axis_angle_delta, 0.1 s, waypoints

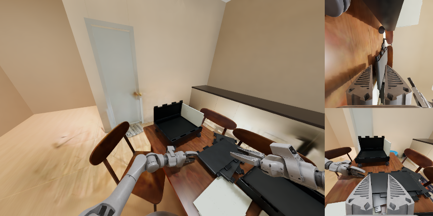R 393 -417 220, 79 36 -50, 41 -91 0, 61. L 482 -229 60, 31 -91 -27, 9 -26 96, 45. Base. Camera 39 24 669, 90 -1 -44, -1 -100 2

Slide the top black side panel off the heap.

right position: 0.0 0.0 0.0; rotation: 0.03 0.66 -0.75 1.1; gripper: 6.1
left position: 0.8 -2.0 -0.7; rotation: 0.82 0.10 -0.57 1.1; gripper: 4.5
base: 0.0 0.0 0.0
